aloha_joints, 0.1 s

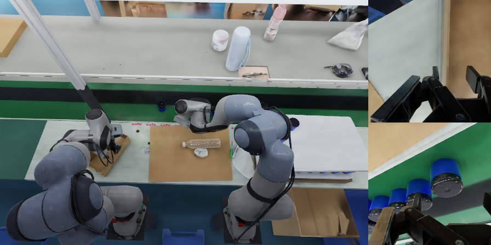R joints -2 29 32 -117 -71 138 113, 584 -53 81, 43 -25 -87, 50 87 0, 87. L joints 3 -25 17 -166 17 136 32, 286 418 130, -12 5 -99, 44 90 0, 44. Camera -101 7 1218, 47 1 -88, 3 -100 1
[0.053, -0.436, 0.304, -2.895, 0.301, 2.366, 0.555, 0.50, -0.031, 0.514, 0.562, -2.043, -1.247, 2.403, 1.968, 0.99]

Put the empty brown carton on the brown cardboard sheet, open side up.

[0.053, -0.405, 0.309, -2.897, 0.304, 2.396, 0.556, 0.50, -0.028, 0.532, 0.554, -2.031, -1.260, 2.407, 1.971, 0.99]
